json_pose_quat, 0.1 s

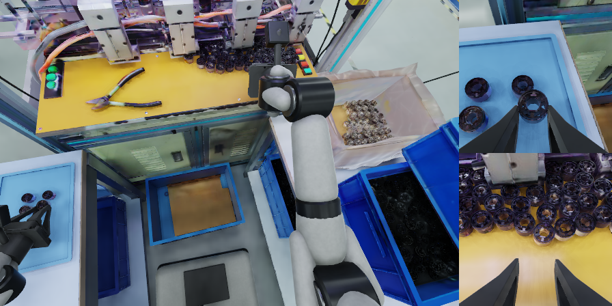R 628 -216 251, 78 -3 -62, -4 -100 0, 32. L 416 382 45, 85 -6 -53, -6 -100 0, 25. Camera 268 -40 652, 37 -14 -92, -16 -98 9
{"right": {"position": [0.628, -0.216, 0.251], "rotation": [0.007, 0.900, -0.016, 0.435], "gripper": 0.032}, "left": {"position": [0.416, 0.382, 0.045], "rotation": [0.017, 0.874, -0.028, 0.484], "gripper": 0.025}}

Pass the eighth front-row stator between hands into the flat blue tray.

{"right": {"position": [0.633, -0.221, 0.247], "rotation": [0.017, 0.900, -0.031, 0.435], "gripper": 0.031}, "left": {"position": [0.417, 0.388, 0.040], "rotation": [0.006, 0.873, -0.009, 0.488], "gripper": 0.020}}
